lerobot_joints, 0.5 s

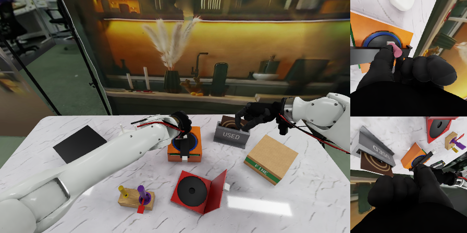R joints -31 -22 19 -78 9 -32 28, 476 -268 233, -38 80 -47, -91 -23 34, 0, tips 14 -142 183, 12 -160 185, 10 -130 121, 20 -128 110, 29 -125 98. L joints 45 -73 -27 -83 84 -12 -34, 534 -38 132, 13 22 -97, 86 -51 0, 18, tips -37 142 181, -36 180 182, -16 137 116, -2 136 108, 9 134 100. Camera 74 -30 702, 71 1 -71, -1 -100 -2
{"right_j1.pos": -30.8, "right_j2.pos": -22.3, "right_j3.pos": 19.2, "right_j4.pos": -77.8, "right_j5.pos": 9.1, "right_j6.pos": -32.0, "right_j7.pos": 28.1, "right_grip.pos": 0, "right_thumb_x.pos": 14.2, "right_thumb_y.pos": -142.1, "right_thumb_z.pos": 182.6, "right_index_x.pos": 11.9, "right_index_y.pos": -160.1, "right_index_z.pos": 185.0, "right_middle_x.pos": 10.1, "right_middle_y.pos": -129.8, "right_middle_z.pos": 121.1, "right_ring_x.pos": 20.1, "right_ring_y.pos": -127.7, "right_ring_z.pos": 110.4, "right_little_x.pos": 28.9, "right_little_y.pos": -125.3, "right_little_z.pos": 98.1, "left_j1.pos": 45.2, "left_j2.pos": -72.6, "left_j3.pos": -27.4, "left_j4.pos": -83.5, "left_j5.pos": 84.4, "left_j6.pos": -11.8, "left_j7.pos": -33.7, "left_grip.pos": 18, "left_thumb_x.pos": -36.6, "left_thumb_y.pos": 142.5, "left_thumb_z.pos": 181.2, "left_index_x.pos": -36.0, "left_index_y.pos": 179.9, "left_index_z.pos": 182.1, "left_middle_x.pos": -16.1, "left_middle_y.pos": 136.5, "left_middle_z.pos": 116.3, "left_ring_x.pos": -1.9, "left_ring_y.pos": 136.3, "left_ring_z.pos": 108.1, "left_little_x.pos": 9.4, "left_little_y.pos": 134.0, "left_little_z.pos": 100.3}

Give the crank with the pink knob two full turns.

{"right_j1.pos": -30.8, "right_j2.pos": -22.3, "right_j3.pos": 19.2, "right_j4.pos": -77.8, "right_j5.pos": 9.1, "right_j6.pos": -32.0, "right_j7.pos": 28.1, "right_grip.pos": 0, "right_thumb_x.pos": 14.1, "right_thumb_y.pos": -142.2, "right_thumb_z.pos": 182.6, "right_index_x.pos": 11.7, "right_index_y.pos": -160.4, "right_index_z.pos": 185.3, "right_middle_x.pos": 10.0, "right_middle_y.pos": -129.8, "right_middle_z.pos": 121.1, "right_ring_x.pos": 20.1, "right_ring_y.pos": -127.7, "right_ring_z.pos": 110.4, "right_little_x.pos": 28.9, "right_little_y.pos": -125.3, "right_little_z.pos": 98.1, "left_j1.pos": 47.4, "left_j2.pos": -75.2, "left_j3.pos": -25.6, "left_j4.pos": -87.5, "left_j5.pos": 86.2, "left_j6.pos": -8.8, "left_j7.pos": -38.9, "left_grip.pos": 13, "left_thumb_x.pos": -37.2, "left_thumb_y.pos": 141.9, "left_thumb_z.pos": 181.4, "left_index_x.pos": -36.5, "left_index_y.pos": 180.6, "left_index_z.pos": 182.3, "left_middle_x.pos": -16.1, "left_middle_y.pos": 136.5, "left_middle_z.pos": 116.3, "left_ring_x.pos": -2.0, "left_ring_y.pos": 136.3, "left_ring_z.pos": 108.1, "left_little_x.pos": 9.4, "left_little_y.pos": 134.0, "left_little_z.pos": 100.3}
